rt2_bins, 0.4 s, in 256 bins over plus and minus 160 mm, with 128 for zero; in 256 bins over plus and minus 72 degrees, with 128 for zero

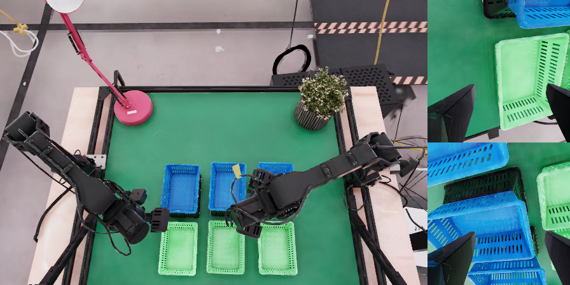R -119 -71 167, 17 30 -94, -95 30 -7, 58. L -183 203 132, -8 -33 -94, -4 -94 34, 59. Camera -310 -11 1049, 40 4 -92, 2 -100 -3

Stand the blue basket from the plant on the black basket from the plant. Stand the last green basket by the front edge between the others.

0 159 62 145 141 174 80 61 200 139 165 102 128 118 61
